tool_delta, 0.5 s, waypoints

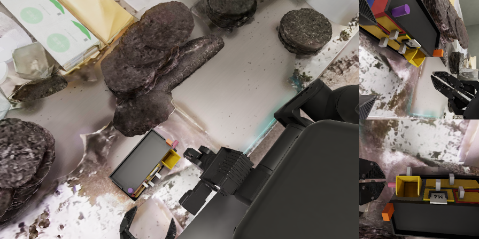R 25 807 154, -33 89 32, -72 -46 53, 6. L -70 846 -2, 27 43 86, 95 0 -30, 108. Camera 946, 0 95 31, 100 0 0

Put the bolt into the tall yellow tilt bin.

R534502492498502504494 L500499500500500500499
